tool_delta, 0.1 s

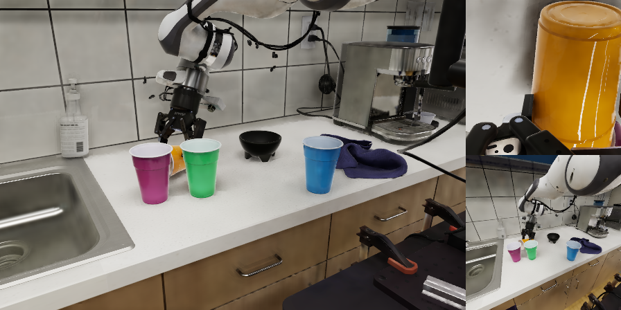R -155 331 892, -23 89 -39, 86 -1 -52, 73. Camera 385, 0 35 94, 100 0 0

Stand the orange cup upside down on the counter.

R502498504500500500501
